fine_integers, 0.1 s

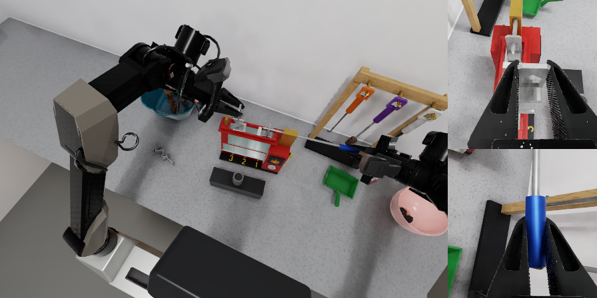R 493 -204 208, 39 75 -53, 72 11 69, 15. L 422 102 298, 18 -88 -44, -98 -20 1, 22. Camera 128 4 727, 38 18 -91, 42 -91 0
49281,-20377,20799,-14132,-22942,-14813,1498,42235,10170,29768,17228,-13915,10601,2176

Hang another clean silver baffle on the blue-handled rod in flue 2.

49294,-20370,20791,-14129,-22944,-14812,0,43090,9099,29879,16897,-13891,10865,0
